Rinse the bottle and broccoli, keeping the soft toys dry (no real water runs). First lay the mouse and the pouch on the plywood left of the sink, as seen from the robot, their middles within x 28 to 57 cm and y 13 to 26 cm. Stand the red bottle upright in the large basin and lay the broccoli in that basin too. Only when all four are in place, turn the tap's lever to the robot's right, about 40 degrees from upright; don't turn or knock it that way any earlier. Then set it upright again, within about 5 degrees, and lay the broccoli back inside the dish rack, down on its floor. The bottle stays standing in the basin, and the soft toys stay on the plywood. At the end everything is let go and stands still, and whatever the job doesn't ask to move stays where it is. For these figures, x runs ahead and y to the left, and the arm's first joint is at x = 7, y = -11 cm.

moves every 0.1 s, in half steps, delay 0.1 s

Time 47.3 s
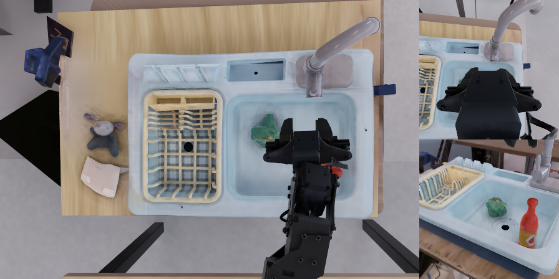C597 R511642249506582557400508499032

R508502517
R506506519
R506506519
R506504519
R504500514
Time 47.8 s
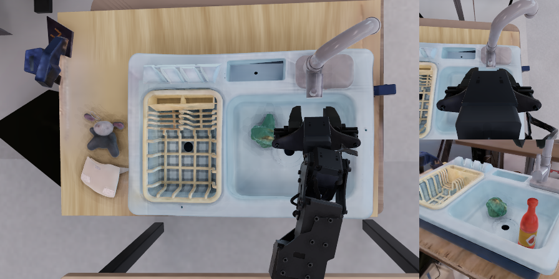C597 R512643253506583556400508500032

R501502512
R499506512
R499508512
R499506510
R497502506
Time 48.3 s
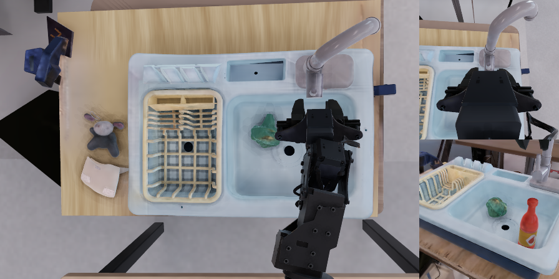C597 R513645254506582556400508500032

R497500506
R498498504
R498498504
R496498504
R496498504
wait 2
